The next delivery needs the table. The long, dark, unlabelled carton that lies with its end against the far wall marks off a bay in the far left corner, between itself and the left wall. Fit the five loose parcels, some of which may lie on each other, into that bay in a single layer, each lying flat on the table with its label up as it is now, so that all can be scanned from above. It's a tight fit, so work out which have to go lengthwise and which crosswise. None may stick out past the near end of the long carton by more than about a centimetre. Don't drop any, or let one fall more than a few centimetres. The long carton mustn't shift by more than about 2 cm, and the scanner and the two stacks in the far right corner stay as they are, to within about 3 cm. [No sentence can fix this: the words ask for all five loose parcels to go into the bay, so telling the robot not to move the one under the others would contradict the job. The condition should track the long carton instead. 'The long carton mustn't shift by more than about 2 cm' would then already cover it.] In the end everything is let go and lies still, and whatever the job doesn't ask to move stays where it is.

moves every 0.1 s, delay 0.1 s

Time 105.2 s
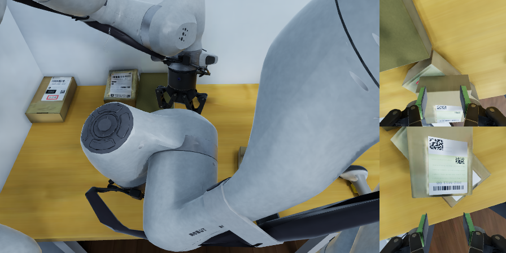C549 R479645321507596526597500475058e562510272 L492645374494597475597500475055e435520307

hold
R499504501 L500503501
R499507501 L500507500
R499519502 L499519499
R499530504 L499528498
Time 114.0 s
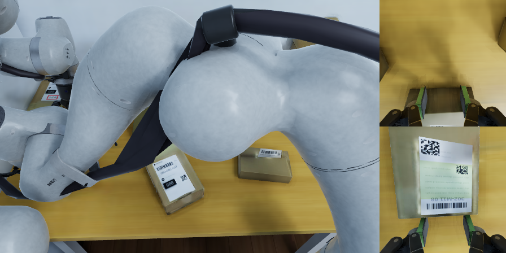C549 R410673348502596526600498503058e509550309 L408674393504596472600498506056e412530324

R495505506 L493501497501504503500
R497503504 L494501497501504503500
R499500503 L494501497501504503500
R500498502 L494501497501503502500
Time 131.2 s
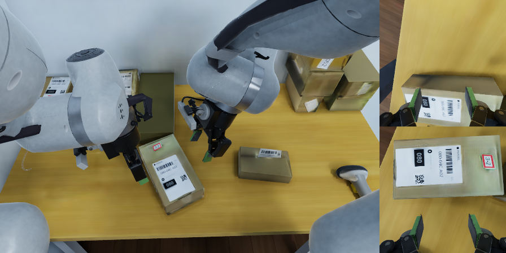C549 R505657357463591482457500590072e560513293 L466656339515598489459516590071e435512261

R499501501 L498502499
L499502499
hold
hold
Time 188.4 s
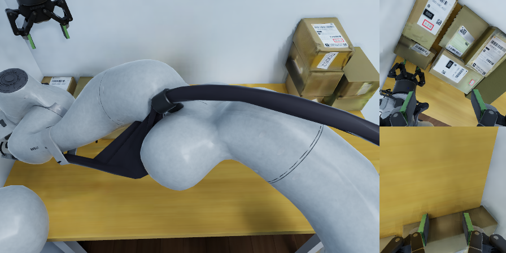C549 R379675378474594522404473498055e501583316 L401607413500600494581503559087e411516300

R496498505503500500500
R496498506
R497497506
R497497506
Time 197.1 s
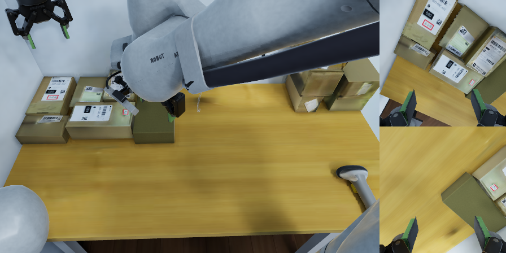C549 R478624366492599513423486562087e561511282 L401607413500600494581503559087e411516300

hold
hold
hold
hold
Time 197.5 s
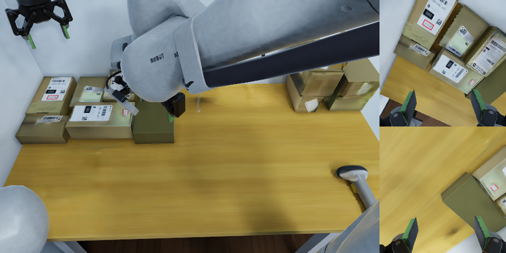C549 R478624366492599513423486562087e561511282 L401607413500600494581503559087e411516300

hold
hold
hold
hold
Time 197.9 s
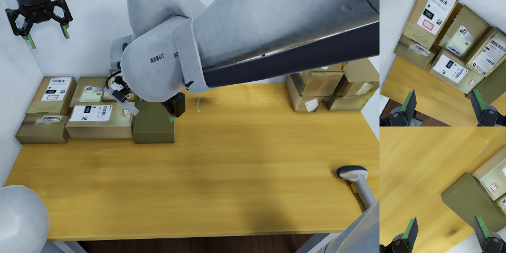C549 R478624366492599513423486562087e561511282 L401607413500600494581503559087e411516300

done
